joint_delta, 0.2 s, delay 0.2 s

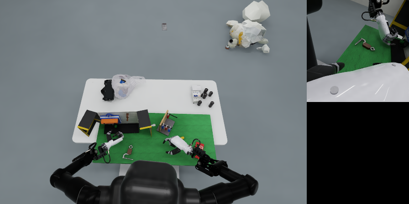R joints 33 -59 13 109 -80 -16 11, 291 -98 177, -25 90 -35, 91 35 24, 52, tips -57 105 188, -61 178 203, -63 120 151, -83 124 141, -103 129 132. L joints -24 40 -19 -72 -121 9 23, 421 271 73, 89 23 -38, 1 -87 -50, 48, tips 35 106 188, 38 188 198, 43 126 147, 64 131 139, 85 135 132. Camera 34 -18 1286, 47 1 -88, 4 -100 1

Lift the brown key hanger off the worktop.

R583717468484484603325507t500501500i500500500 L531552522425625387543505t500501500i500500500m500500500
